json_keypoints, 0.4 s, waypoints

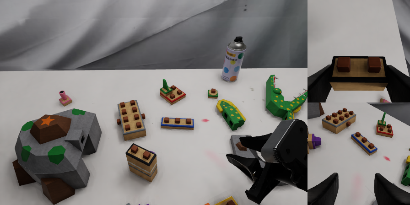R 270 -175 104, 67 57 -48, 70 -70 13, 44. L 410 456 112, 67 33 -66, 74 -25 62, 63. Camera 27 -15 471, 73 4 -68, 0 -100 -5
{"right": {"points": [189.6, -243.4, 160.9, 247.5, -152.4, 99.5, 291.9, -197.0, 108.1]}, "left": {"points": [329.3, 416.4, 191.8, 440.5, 445.8, 138.0, 378.8, 466.4, 86.0]}}

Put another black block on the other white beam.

{"right": {"points": [189.6, -243.5, 161.0, 247.3, -152.1, 99.6, 292.2, -197.4, 108.3]}, "left": {"points": [294.4, 432.5, 175.1, 396.7, 478.7, 119.4, 340.2, 505.0, 83.8]}}
